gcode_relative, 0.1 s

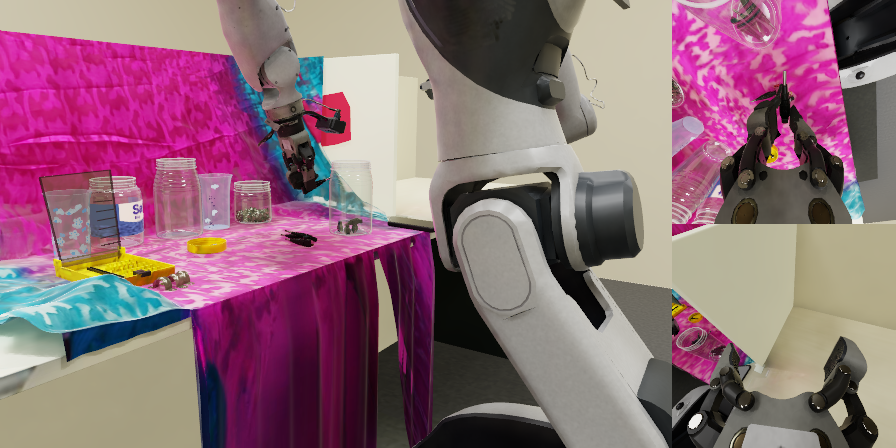R 351 -452 340, 89 37 -28, 37 -93 -3, 121. L 328 78 130, -10 -32 -94, -93 37 -2, 11. Camera -429 1017 274, 58 -79 -19, -81 -59 0

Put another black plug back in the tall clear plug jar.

T2 G91 G1 X-0.7 Y-9.4 Z10.3 A-2.8 B1.4 C2.6 S0.0
